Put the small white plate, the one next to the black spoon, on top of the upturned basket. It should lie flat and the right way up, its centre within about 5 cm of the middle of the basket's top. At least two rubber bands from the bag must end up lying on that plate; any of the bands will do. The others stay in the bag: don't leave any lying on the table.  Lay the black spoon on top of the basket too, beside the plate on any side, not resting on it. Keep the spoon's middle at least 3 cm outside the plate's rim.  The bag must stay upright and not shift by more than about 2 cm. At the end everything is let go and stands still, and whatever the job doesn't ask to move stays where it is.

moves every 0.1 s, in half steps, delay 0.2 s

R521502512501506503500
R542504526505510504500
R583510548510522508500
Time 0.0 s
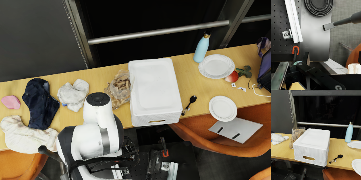C563 R457718285483594470404478483088e517616202

R614514566515528512500
R643516576518534515500
R655516578520536516500
R659516578521538514500
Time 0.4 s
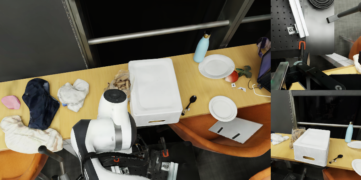C563 R467719293477594476403475493088e517617201

R657516579521538514500
R655520577521538514500
R655524577521538514500
R658532575519538513500
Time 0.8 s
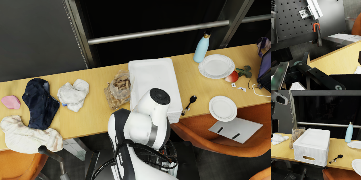C563 R491722306466593491406467511088e517617200

R659538573519536513500
R657542571516536514500
R659544573515538516500
R662546575515538516494
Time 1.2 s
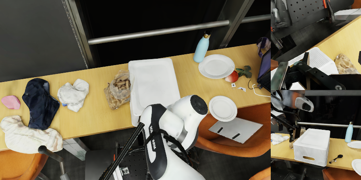C563 R515726317459591508413458526088e518616205

R666552572516538514494
R669558569515536512493
R673564564515536512500
R674568560515536512495
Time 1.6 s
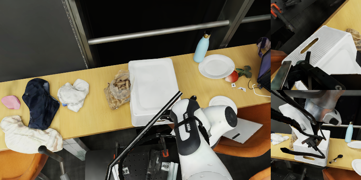C563 R538731326454585526424447539082e522614218

R677574557514536509500
R674580549512534508494
R673582545511532510500
R673588538513530511492
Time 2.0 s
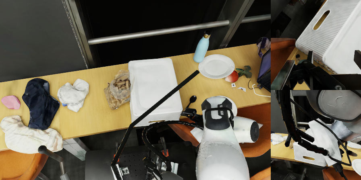C563 R562740333456578543438438549076e526615238

R675592535513530511500
R675596528513530511492
R672600525513528511495
R668602524515528512491
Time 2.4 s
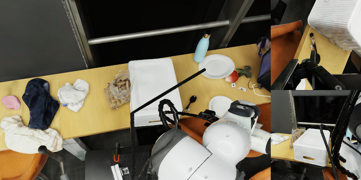C563 R587751337460572557452431555067e533623261

R665604520515528512495
R662606517517528512492
R660606515517528512495
R655600513517526512491
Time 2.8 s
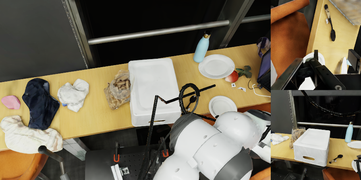C563 R611765338467566567466425557057e547639275

R648594513516524510500
R629580514513522511494
R611566516511520510500
R582548519509514510500
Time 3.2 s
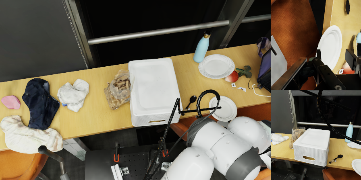C563 R633779338475560576478420556048e562656279

R562534518508510507500
R539518516506506506500
R522506514505504504500
R512498513505504504500
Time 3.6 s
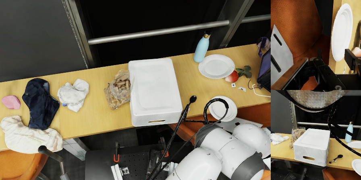C563 R644787338479557580484418555046e570667278

R509494510505502504500
R506494506505502504500
R507496505505502504500
R505498504
